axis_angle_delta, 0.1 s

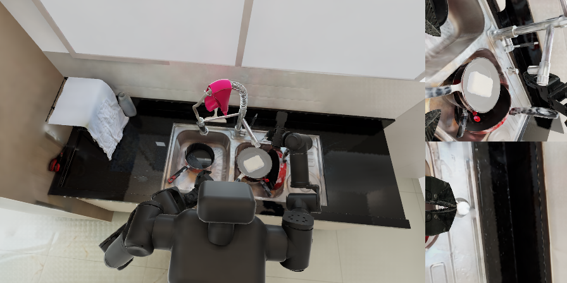R 582 -276 66, 49 -7 -87, -13 -99 1, 0. L 282 -3 145, 63 -53 -57, -64 -76 1, 95. Camera -28 30 1258, 41 2 -91, 8 -100 2

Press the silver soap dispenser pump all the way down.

right position: 0.2 0.0 -0.3; rotation: 1.00 0.00 -0.03 0.1
left position: 0.0 0.0 0.0; rotation: 0.64 -0.74 0.20 0.1; gripper: 9.4
